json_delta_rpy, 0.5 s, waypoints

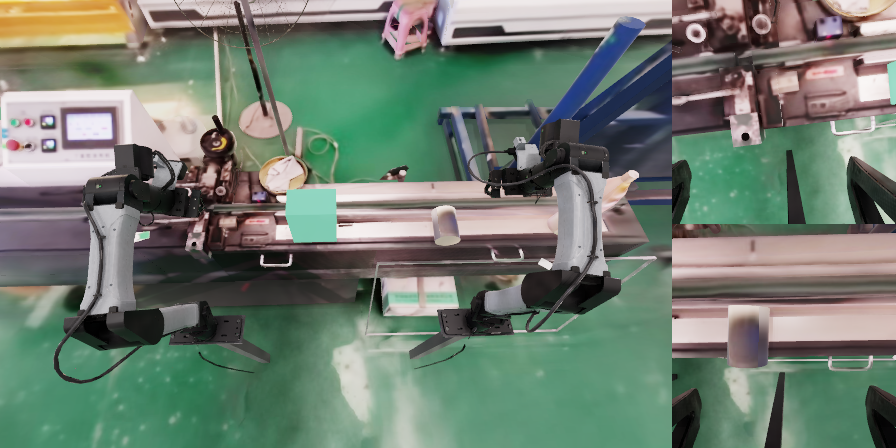R 282 -442 298, 40 2 -92, 0 -100 -2, 98. L 266 410 292, 47 -3 -88, -11 -99 -3, 96. Camera -179 20 957, 49 -1 -87, -3 -100 0

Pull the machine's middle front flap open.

{"right": {"position": {"x": 13.7, "y": 15.5, "z": -33.0}, "rotation": {"roll": 2.0, "pitch": 7.1, "yaw": -0.2}}, "left": {"position": {"x": -16.0, "y": -51.4, "z": -60.2}, "rotation": {"roll": 9.2, "pitch": 0.5, "yaw": -13.9}, "grip": 0.87}}
